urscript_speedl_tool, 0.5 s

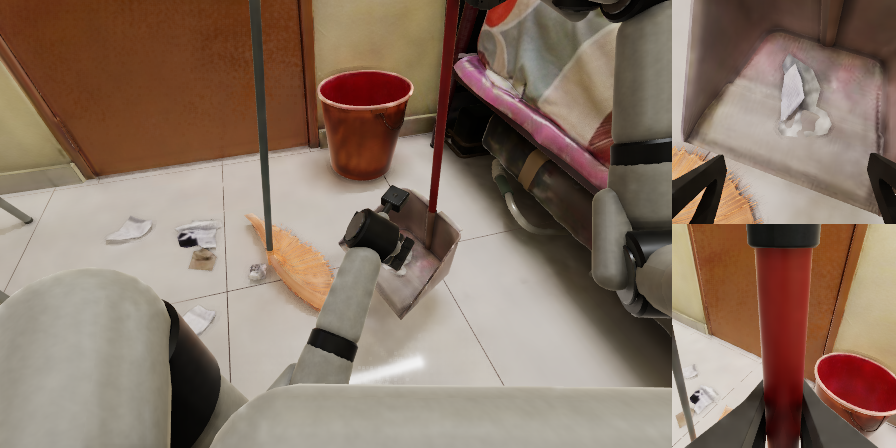R 164 98 593, -69 12 71, 71 -7 70, 18. L 104 559 467, 37 80 48, 79 0 -61, 89. Base. Camera 798, 0 73 69, 100 0 0

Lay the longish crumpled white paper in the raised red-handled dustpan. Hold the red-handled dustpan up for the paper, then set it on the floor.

speedl(in_tool([-0.130, -0.009, 0.017, 0.01, -0.01, 0.01]), a=5) # right
rq_move(255) # right
speedl(in_tool([0.000, 0.000, 0.000, 0.00, 0.00, 0.00]), a=5) # left
rq_move(0) # left
set_base([0.000, 0.000, 0.000])
